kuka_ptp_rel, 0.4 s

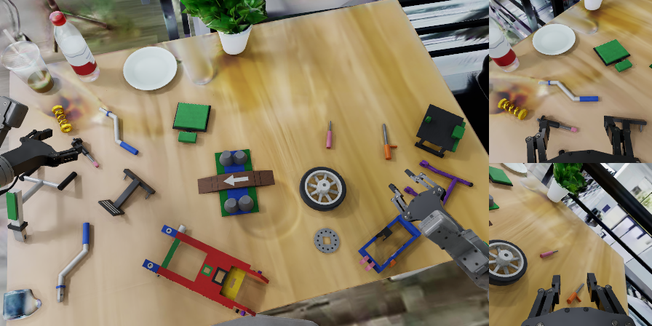R joints -19 19 18 -106 -14 -17 43, 438 -257 184, 82 53 -22, 53 -57 63, 35. L joints 4 34 -31 -97 2 42 -62, 466 440 177, 74 -30 -60, -38 -92 -1, 72. Camera 123 25 878, 43 4 -90, 10 -100 0

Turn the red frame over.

R: PTP_REL {A1 1.67, A2 -0.98, A3 -6.13, A4 6.51, A5 -19.98, A6 -28.04, A7 -13.60}
R: GRIP(33.6)
